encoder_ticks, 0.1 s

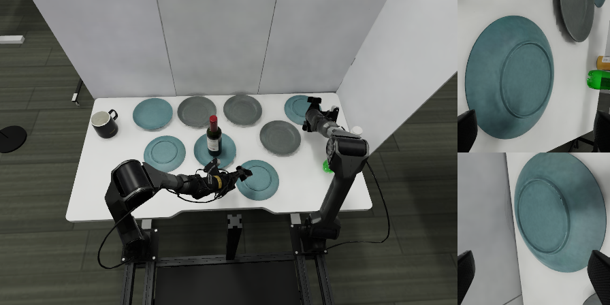R joints -6 117 -67 3 -6 85, 521 -376 100, 78 -11 -62, -61 8 -78, 94. L joints -61 101 -38 1 -21 -81, 205 -57 95, 37 -69 -62, 17 -61 78, 93. Camera -197 16 1032, 49 -3 -87, -3 -100 2
1981,3382,1282,2084,1985,3017,94,1358,3202,1614,2061,1806,1126,93

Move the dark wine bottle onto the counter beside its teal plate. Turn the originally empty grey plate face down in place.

2050,3341,1295,2097,2081,3007,94,1377,3155,1646,2028,1849,1497,94
